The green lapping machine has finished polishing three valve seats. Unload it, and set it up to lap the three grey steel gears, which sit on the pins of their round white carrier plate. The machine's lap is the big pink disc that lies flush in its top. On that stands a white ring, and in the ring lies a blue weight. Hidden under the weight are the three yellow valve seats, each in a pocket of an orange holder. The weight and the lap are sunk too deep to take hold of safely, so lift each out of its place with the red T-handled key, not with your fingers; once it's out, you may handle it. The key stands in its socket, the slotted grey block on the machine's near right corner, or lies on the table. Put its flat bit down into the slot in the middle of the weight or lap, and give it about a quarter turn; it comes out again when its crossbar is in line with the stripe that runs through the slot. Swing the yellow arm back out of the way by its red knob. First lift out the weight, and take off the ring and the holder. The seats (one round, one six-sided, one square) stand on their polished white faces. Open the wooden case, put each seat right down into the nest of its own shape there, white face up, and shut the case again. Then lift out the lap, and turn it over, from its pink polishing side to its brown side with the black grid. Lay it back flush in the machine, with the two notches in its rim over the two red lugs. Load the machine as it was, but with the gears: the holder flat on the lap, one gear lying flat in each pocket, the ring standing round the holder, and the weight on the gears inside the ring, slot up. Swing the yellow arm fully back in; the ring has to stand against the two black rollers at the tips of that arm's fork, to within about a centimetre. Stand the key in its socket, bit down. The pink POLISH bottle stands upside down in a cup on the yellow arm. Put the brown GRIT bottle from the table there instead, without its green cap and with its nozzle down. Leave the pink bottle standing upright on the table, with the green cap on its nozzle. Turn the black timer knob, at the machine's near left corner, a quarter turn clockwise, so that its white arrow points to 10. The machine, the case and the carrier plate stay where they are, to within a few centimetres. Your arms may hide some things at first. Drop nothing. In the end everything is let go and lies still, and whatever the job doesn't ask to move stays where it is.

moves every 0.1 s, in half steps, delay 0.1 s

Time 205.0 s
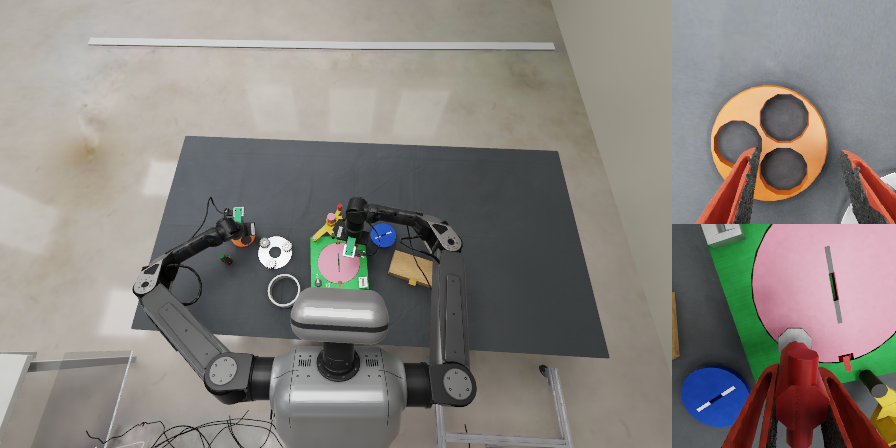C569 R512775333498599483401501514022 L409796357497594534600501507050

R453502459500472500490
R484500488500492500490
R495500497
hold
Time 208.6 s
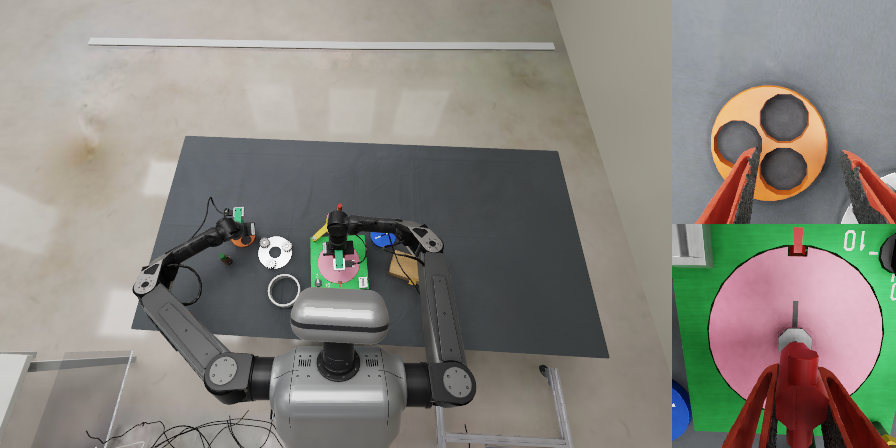C569 R502781325501598481400500495022 L409796357497594534600501507050

R500506500
hold
hold
hold
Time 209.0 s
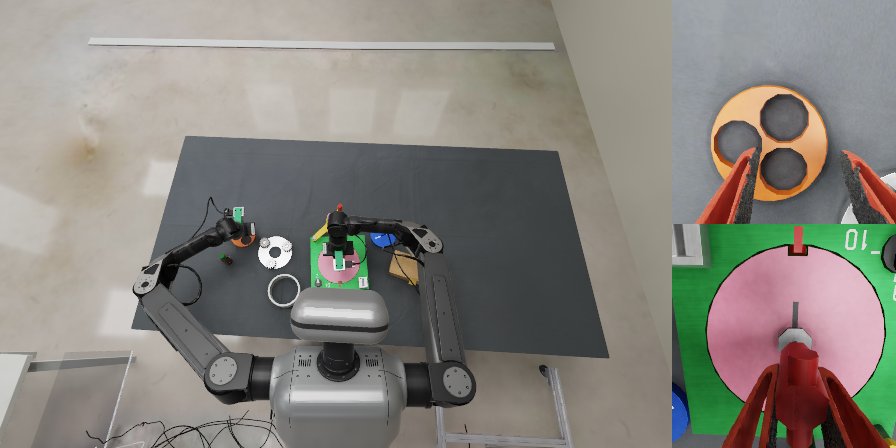C569 R502781325501598481400500495022 L409796357497594534600501507050

hold
R501504502500502500490
R501506502
R503508503500504500490
R502504501500518500490
R502502501500532500490
R502502501501536502490
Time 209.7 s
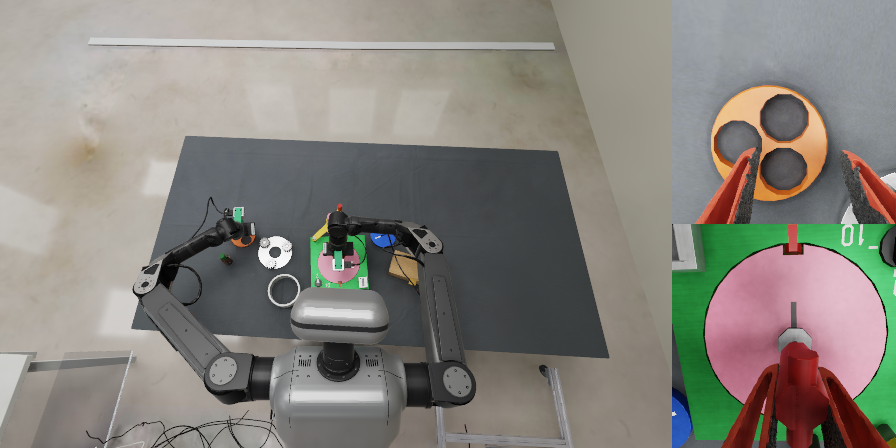C569 R502782325500598481400500503022 L409796357497594534600501507050

R504502501501536502490
R504502501501536502490
R504502501500536500490
R504502501500536500490
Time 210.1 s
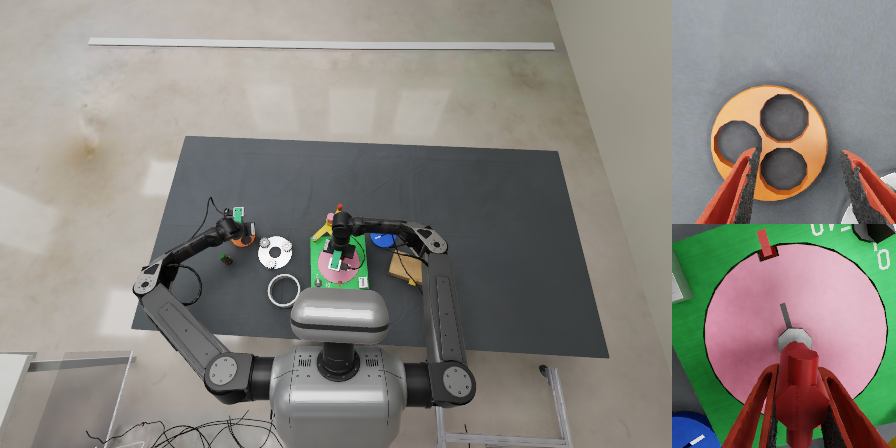C569 R503782325494598482405500532022 L409796357497594534600501507050

R504502501500536500490
R504502501501536502490
R504502499501536502490
R504502499500536500490
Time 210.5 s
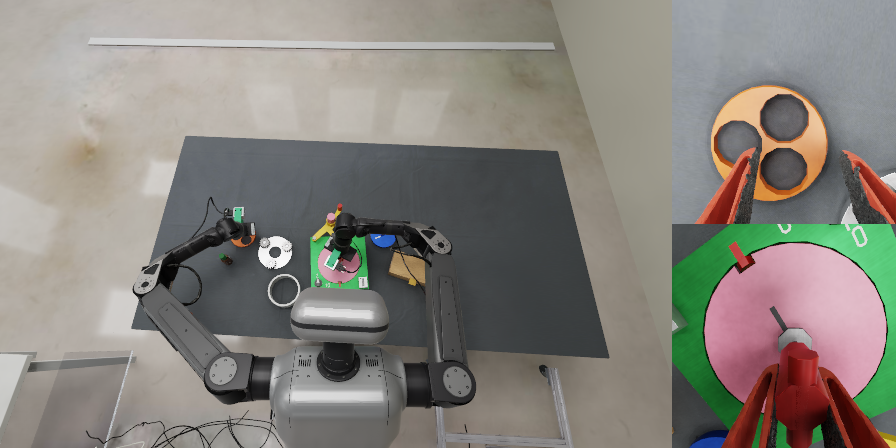C569 R503782325490598484415500552022 L409796357497594534600501507050

R504502499500536500490
R503502497500536500490
R503502497501536502490
R503502497501536502490
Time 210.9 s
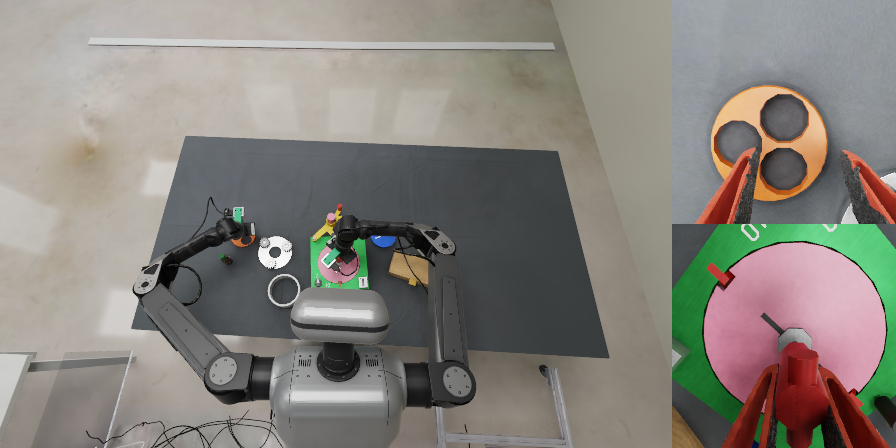C569 R503782325486598488434500575022 L409796357497594534600501507050

R503502497499536502490
R503502497498536501490
R503502497500536500490
R503502497500534500490
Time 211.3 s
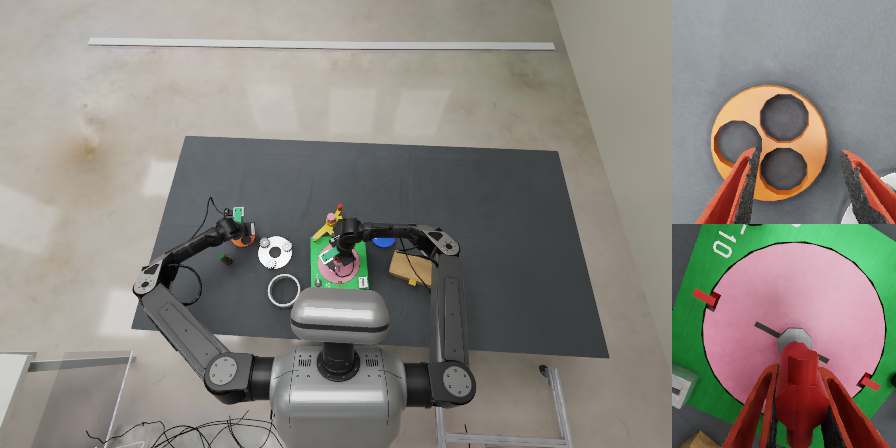C569 R504782325484598492453500588022 L409796357497594534600501507050

R503502495500536500490
R503502495498536501490
R503502495498534501490
R503502497500536500490
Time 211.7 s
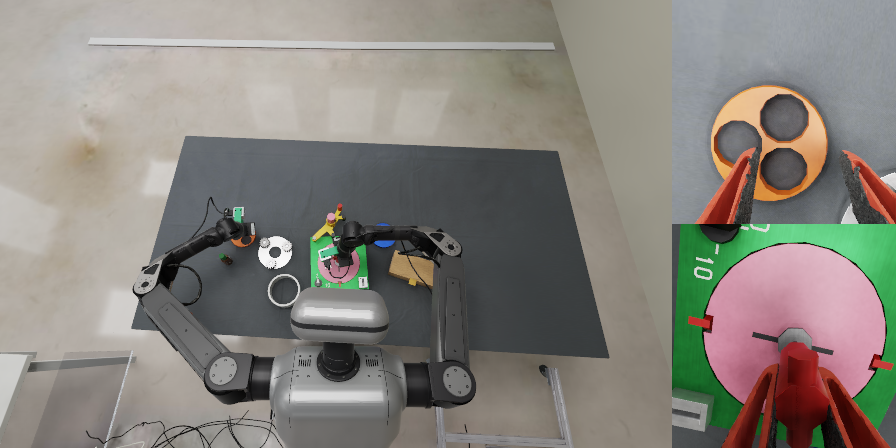C569 R504782324482598497480500598022 L409796357497594534600501507050

R503502497500536500490
R503502497500520500490
R503502497
R503502497
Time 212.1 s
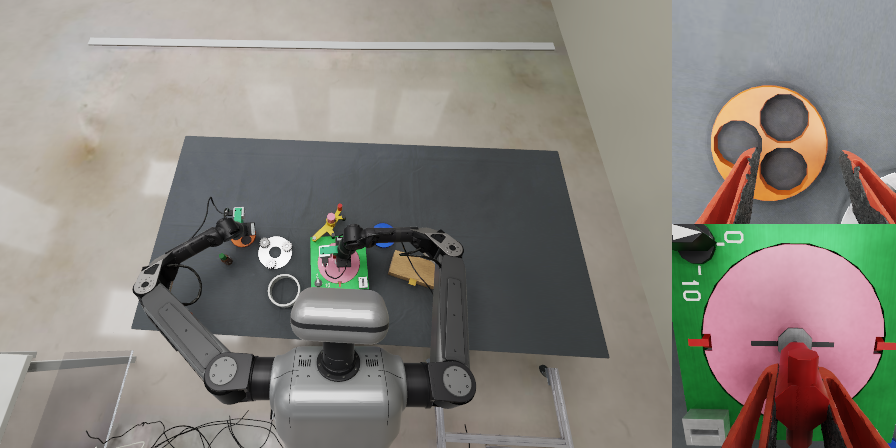C569 R504782324481598500496499600022 L409796357497594534600501507050

R503502497
R504502499
R504502499
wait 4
R500498500
R498492501
R498488501
R501486502
R501482502
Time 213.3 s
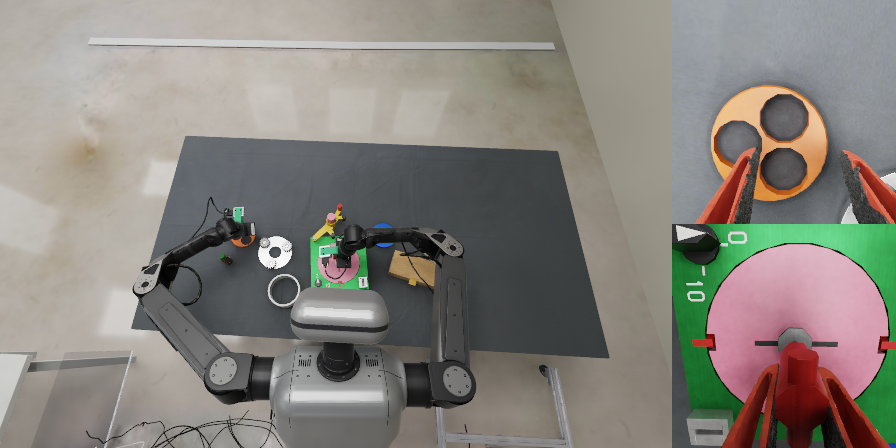C569 R504782323481598499496500600022 L409796357497594534600501507050

R500478506
R498466507
R496458507
R496466509
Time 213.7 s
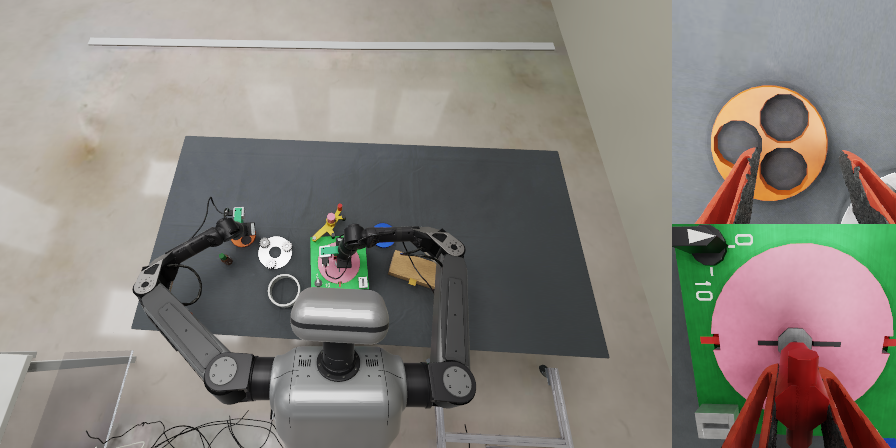C569 R504779322481598498497501600022 L409796357497594534600501507050

R496466509
R498462507
R496454507
R497462511
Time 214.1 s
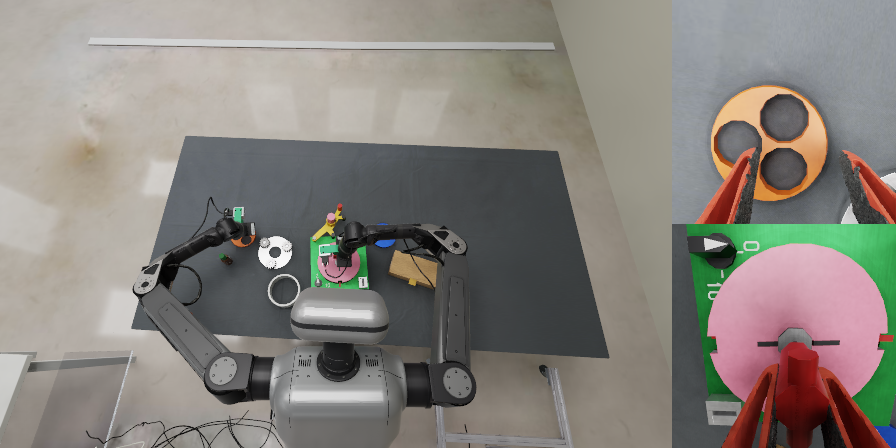C569 R504775322481598498497502600022 L409796357497594534600501507050

R497474511
R498484507
R497486505
R497488505
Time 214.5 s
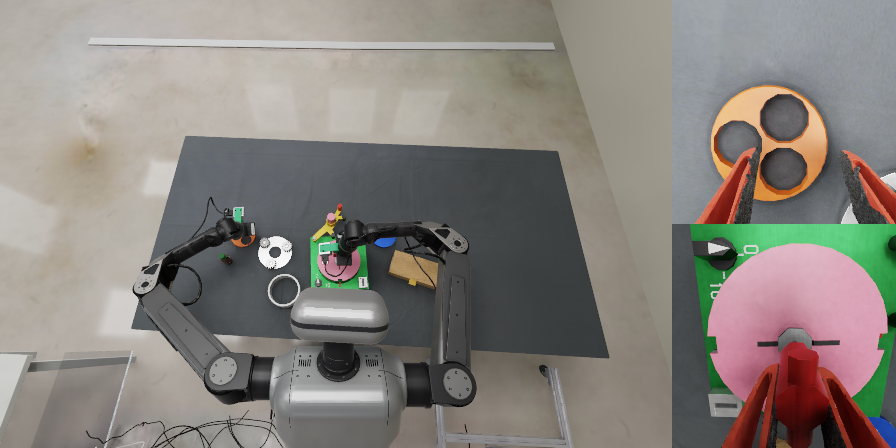C569 R504773323481598499496501600022 L409796357497594534600501507050

R498490507
R499494502
hold
hold
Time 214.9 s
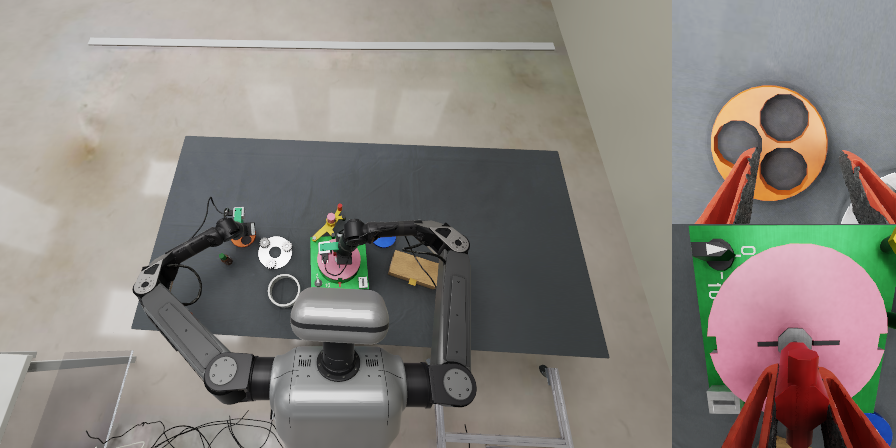C569 R504771324481598500496500600022 L409796357497594534600501507050

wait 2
R500494500500496500490
R499480498500484500490
R499462498502470499490
R498442499502460499490
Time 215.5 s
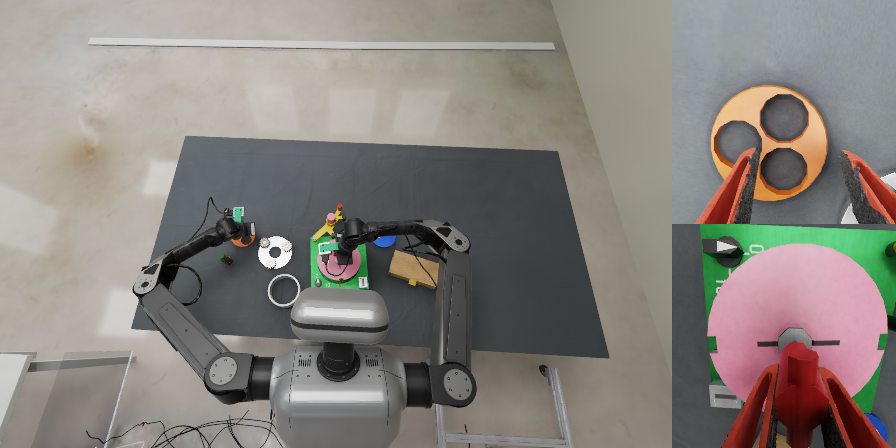C569 R504769322482598497489501599022 L409796357497594534600501507050

R496428499502454499490
R493420496502450499490
R492420494504450501490
R492428492502456501490
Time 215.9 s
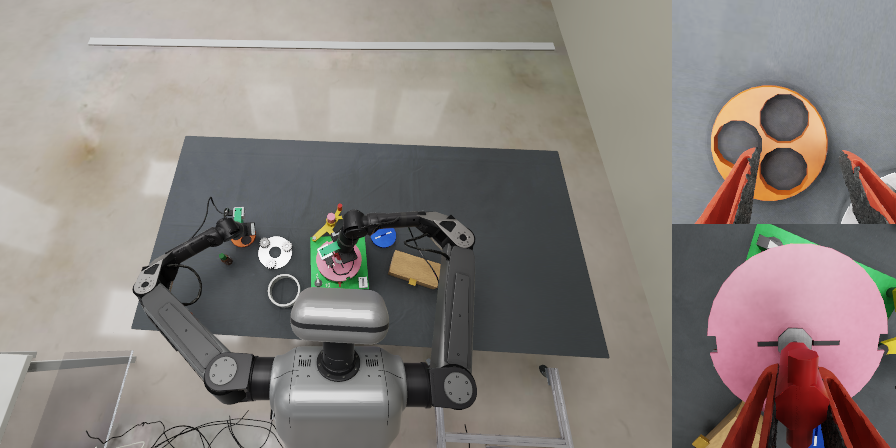C569 R504757320483598491456501590022 L409796357497594534600501507050

R494442493502466501490
R493462498502480501490
R496482501502492499490
R497494503
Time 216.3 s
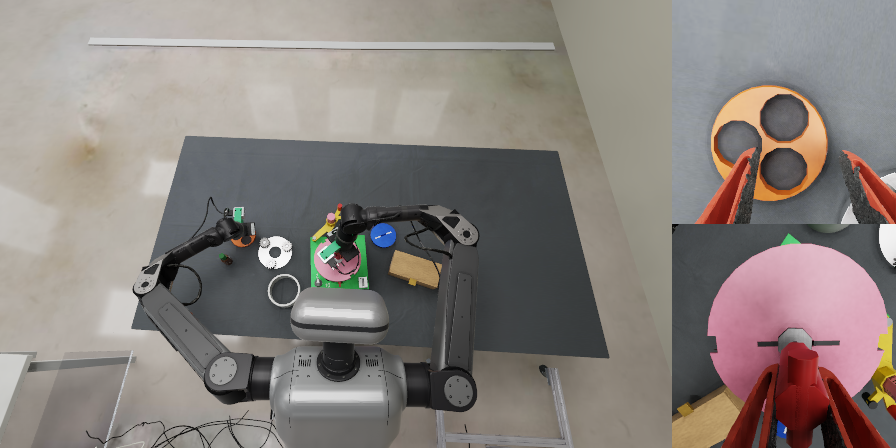C569 R503747319485598489438499579022 L409796357497594534600501507050

hold
hold
hold
hold
hold
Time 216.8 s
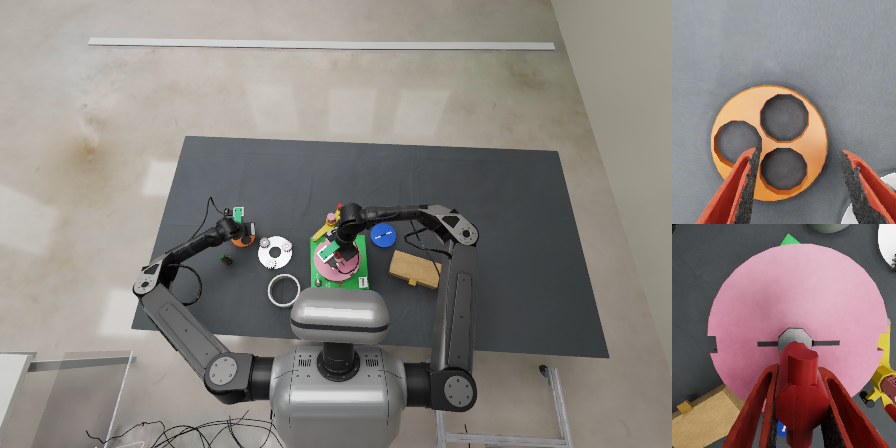C569 R503747319485598489438500579022 L409796357497594534600501507050

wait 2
L505498495496496495500
L522490481492488486500
L542478465482476474500
L558464448476468465500
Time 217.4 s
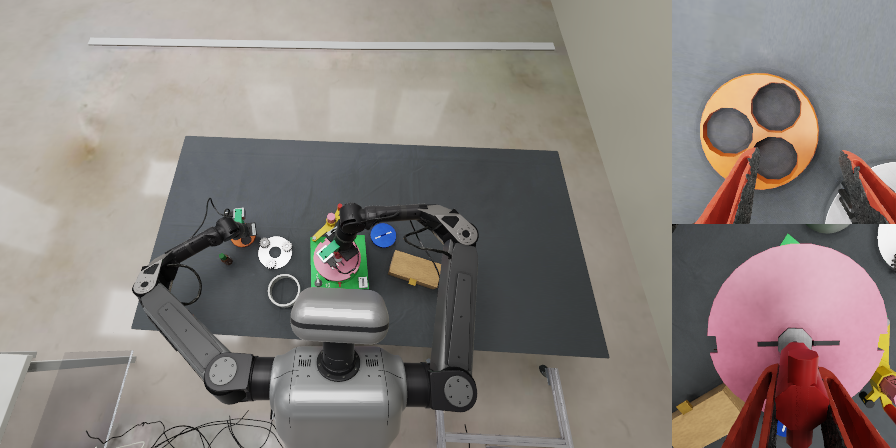C569 R503747319485598488438500578022 L414794353504596528598491517050

L567452436470464461500
L571442426466462462500
L567438427463464465500
L560438433465470470500
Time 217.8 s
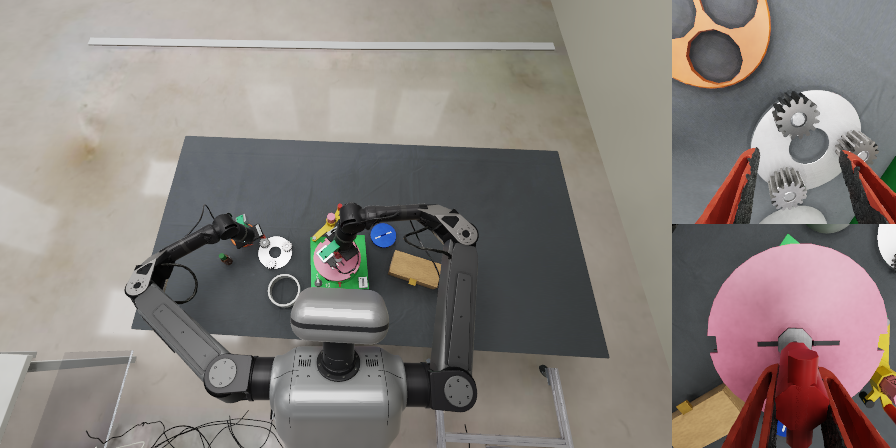C569 R503747319485598488438500578022 L429784339526596508585474546050

L545448446471476477500
L526466466484486486500
L506484486495494495500
L499494496
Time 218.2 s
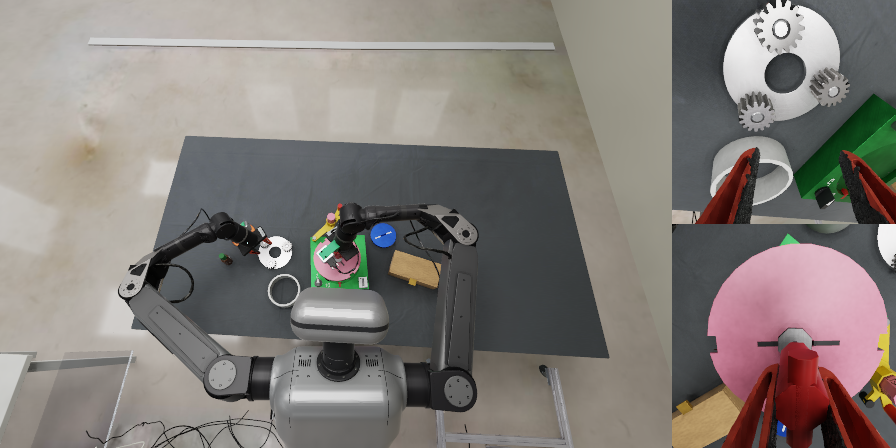C569 R503747319485598488438500578022 L435777331535593498576472559050

hold
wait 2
L503500495498498499500
L513502486490492494500
L527504472480486487500
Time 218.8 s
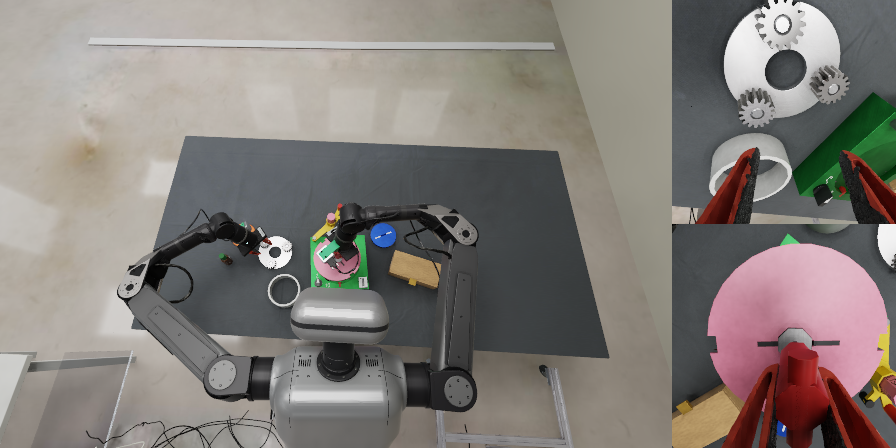C569 R503747319485598488438500578022 L436777330537593497574473562050

L541504461472480481500
L554504454462472477500
L562500447453466474500
L570494445444460472500
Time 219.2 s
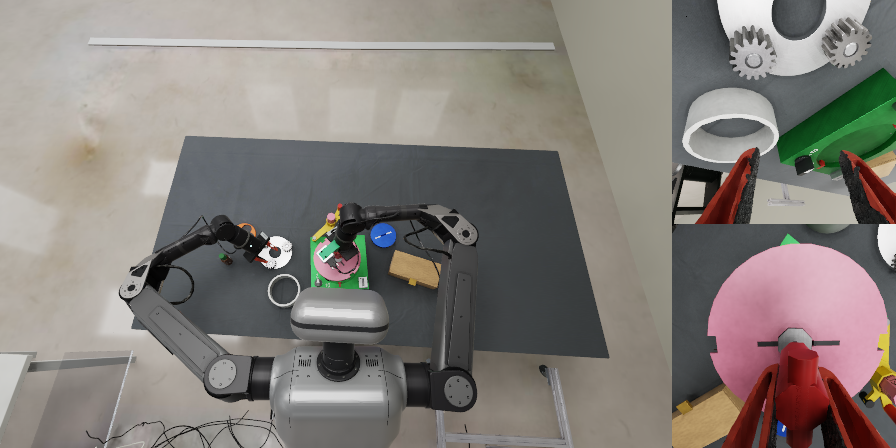C569 R503747319485598488438500578022 L445776321553583483556481581050

L575488448438458472500
L576478454432456471500
L575472463426452473500
L572468474421452476500
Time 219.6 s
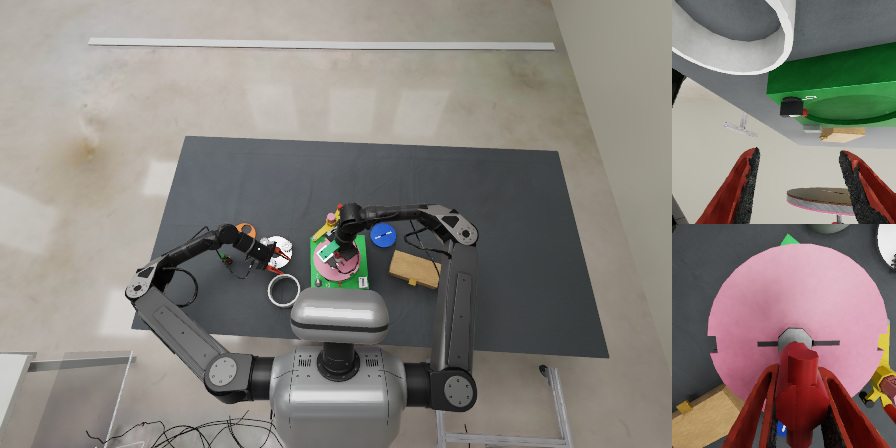C569 R503747319485598488438500578022 L460770312575559470525517595050

L565468486417452478500
L560468498415454478500
L550472507415456480500
L542478517419460483500
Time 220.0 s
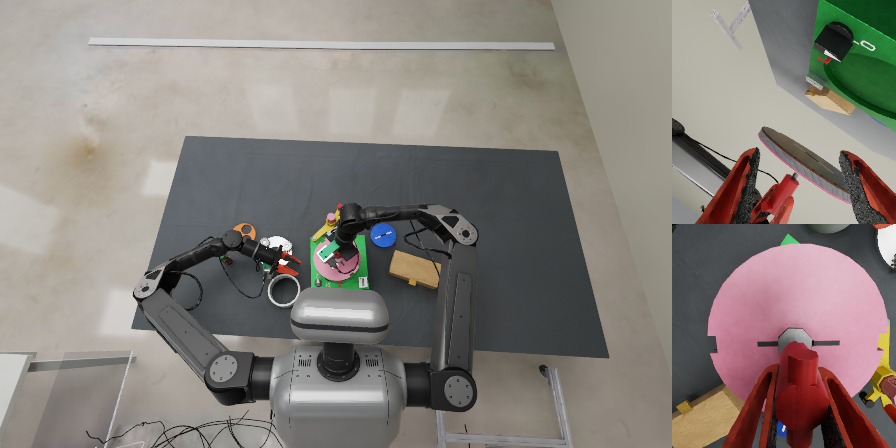C569 R503747319485598488438500578022 L471762312592527473501568573050

L532484524421464485500
L526492528426468487500
L520498528432472488500
L516502527441476490500
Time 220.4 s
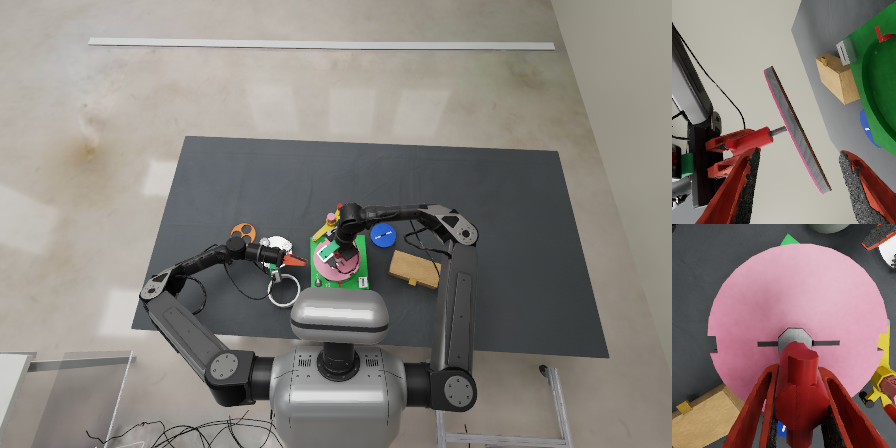C569 R503747319485598488438500578022 L476759317598509485497594534050

L511508524450482493500
L507508519465488495500
L505506511480492495500
L505506503491496498500
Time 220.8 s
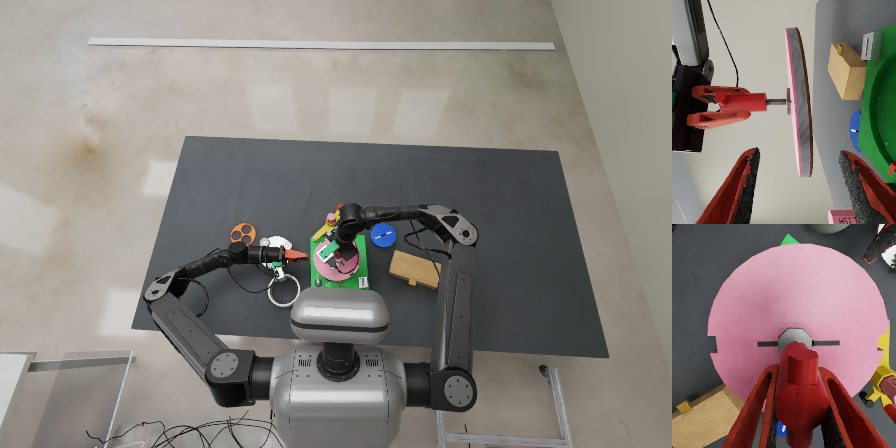C569 R503747319485598488438500578022 L477760321600501495499600504050

L504506501
L504502499
L504502499
L504502499
L504502499
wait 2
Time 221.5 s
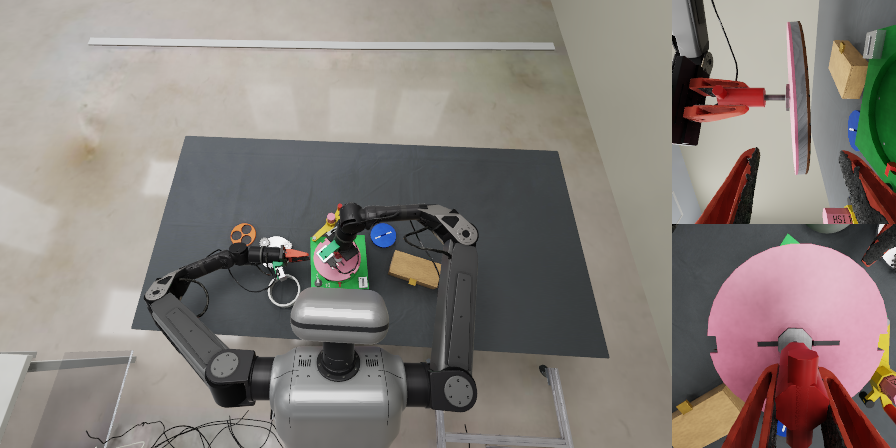C569 R503747319485598488438500578022 L477760322600500496500600501050

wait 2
L513502501500500500494
L523504502500500500494
L532504502
L523500500
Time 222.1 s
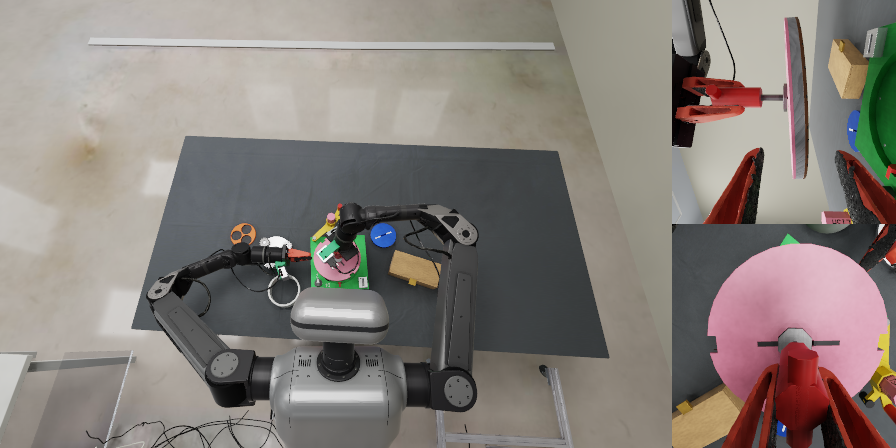C569 R503747319485598488438500578022 L481761322600501497499600501044

L522498498
L524498497
L528498494
L526498495
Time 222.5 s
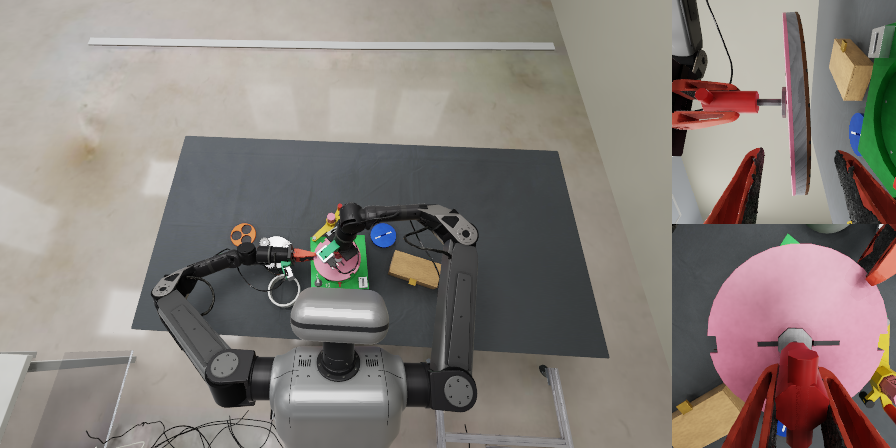C569 R503747319485598488438500578022 L485761322600501497499600501044

L522498496
L520498497
L513498496
L512498497
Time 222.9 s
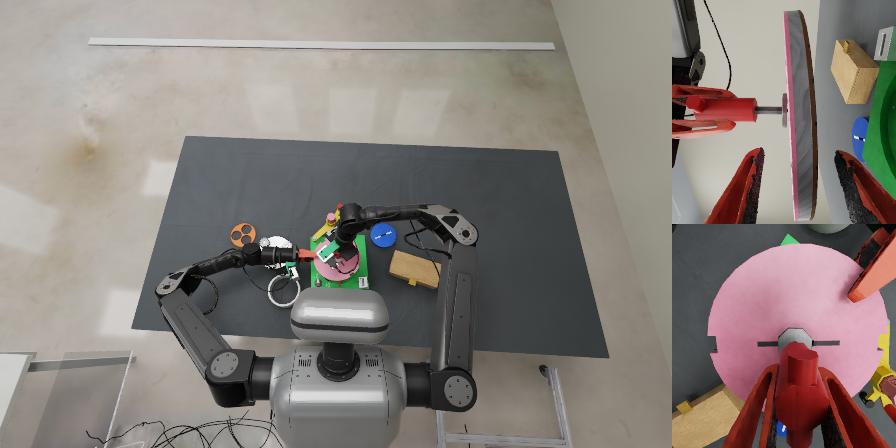C569 R503747319485598488438500578022 L488761322600501497500600501044

L512498499
L514498498
L514498498
L513498496
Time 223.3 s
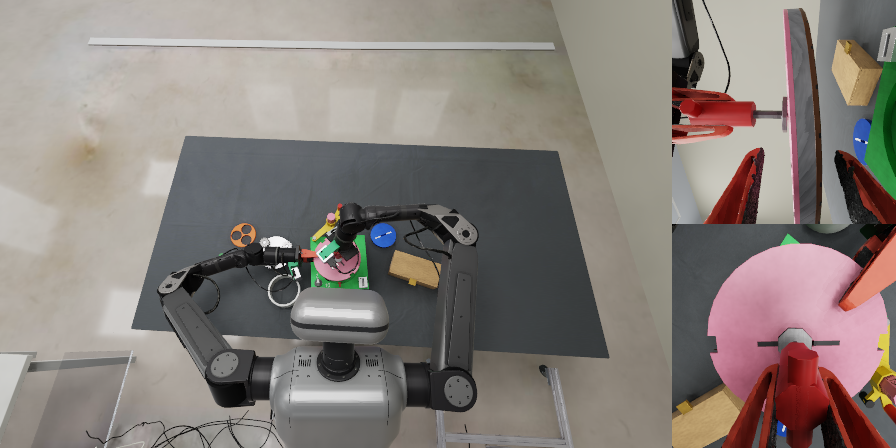C569 R503747319485598488438500578022 L491761321600501497500600501044

L512498497
L510498497
L508500500
L508500500
